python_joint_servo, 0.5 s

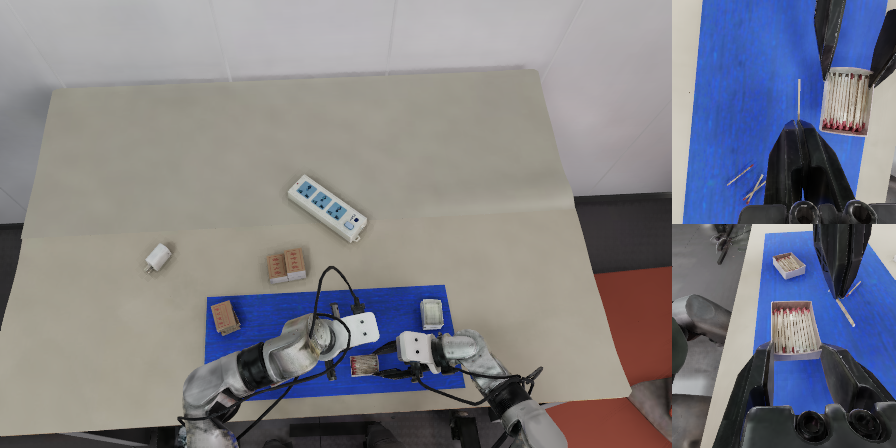R joints -42 -56 57 16 44 -13 61, 252 -66 51, -6 88 -47, 100 6 -1, 32. L joints -68 33 -51 -10 -35 79 -34, 283 -15 71, 15 -42 -89, -98 -19 -7, 1. Camera 60 19 1020, 44 -1 -90, 0 -100 1
right.servo_j([-0.729, -0.976, 0.996, 0.272, 0.776, -0.229, 1.067])
right.gripper.move(0.032)
left.servo_j([-1.190, 0.568, -0.895, -0.180, -0.606, 1.378, -0.595])
left.gripper.move(0.001)

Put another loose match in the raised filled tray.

right.gripper.move(0.031)
left.servo_j([-1.192, 0.567, -0.883, -0.188, -0.614, 1.374, -0.601])
left.gripper.move(0.000)
